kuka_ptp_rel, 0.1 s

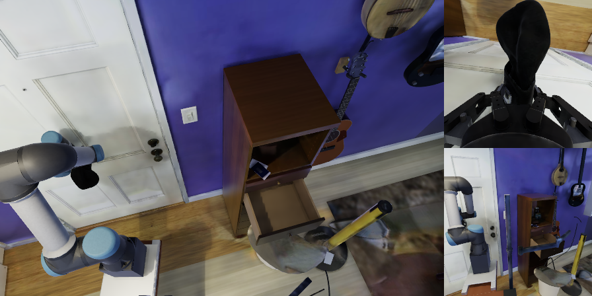R joints -163 -65 123 -163 -89 -183, -296 482 14, -9 24 -97, -93 -36 0, 56. Camera 446 -258 1325, 1 51 -86, 100 -1 0

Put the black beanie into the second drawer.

PTP_REL {A1 0.00, A2 -0.83, A3 -0.13, A4 0.93, A5 -0.01, A6 0.01}
GRIP(16.1)
